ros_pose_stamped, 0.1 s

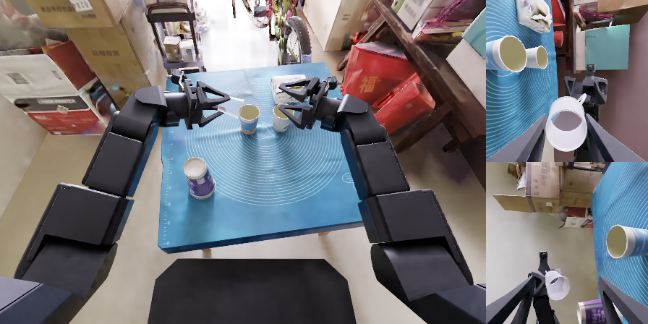R 638 -78 193, 49 86 -12, 1 -14 -99, 69. L 605 75 206, 35 -90 -27, -1 -30 95, 42. Base. Camera 219 25 588, 50 0 -86, 0 -100 0
right_pose: {position: {x: 0.6385, y: -0.0776, z: 0.1931}, orientation: {x: -0.731, y: 0.161, z: -0.195, w: 0.634}}
right_gripper: {position: 0.0694}
left_pose: {position: {x: 0.6049, y: 0.0753, z: 0.2058}, orientation: {x: 0.792, y: 0.099, z: 0.146, w: 0.584}}
left_gripper: {position: 0.0415}
base: {forward: 0.0000, left: 0.0000, turn_left: 0.000}

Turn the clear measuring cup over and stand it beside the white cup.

right_pose: {position: {x: 0.6349, y: -0.0649, z: 0.1998}, orientation: {x: -0.701, y: 0.171, z: -0.192, w: 0.665}}
right_gripper: {position: 0.0685}
left_pose: {position: {x: 0.6133, y: 0.0483, z: 0.2163}, orientation: {x: 0.760, y: 0.136, z: 0.142, w: 0.619}}
left_gripper: {position: 0.0397}
